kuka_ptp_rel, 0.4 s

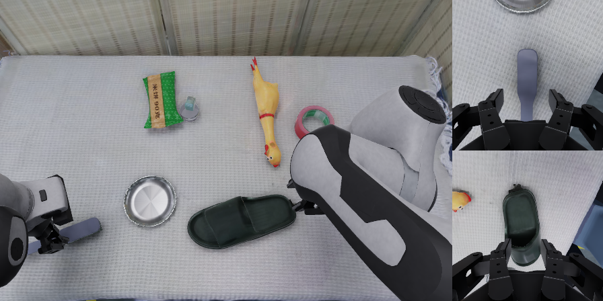R joints 10 -13 -8 -150 21 128 25, 388 -178 191, -12 30 -95, -99 -16 7, 40. L joints 10 -15 7 -167 4 152 35, 328 342 112, 0 0 -100, -92 -40 0, 60. Camera 208 -28 863, 38 0 -92, 1 -100 1

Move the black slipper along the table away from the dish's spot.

R: PTP_REL {A1 2.23, A2 16.41, A3 -1.07, A4 7.97, A5 15.09, A6 -0.46, A7 -15.47}
L: PTP_REL {A1 0.07, A2 0.00, A3 -0.03, A4 -0.05, A5 -0.01, A6 0.07, A7 0.04}
L: GRIP(60.1)
